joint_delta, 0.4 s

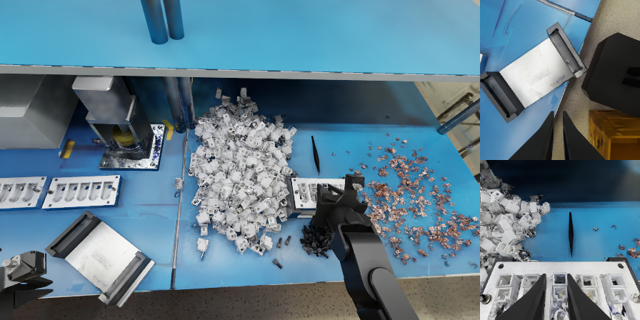R joints -31 27 28 -65 -38 -14 23, 630 -328 66, 89 -4 -45, -5 -100 -1, 21. L joints 56 -47 -65 88 67 -34 -68, 452 205 133, 11 -32 -94, -94 -34 0, 9. Camera 432 -68 553, 50 -10 -86, -7 -99 8

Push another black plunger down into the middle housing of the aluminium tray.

R430513526516475503690499
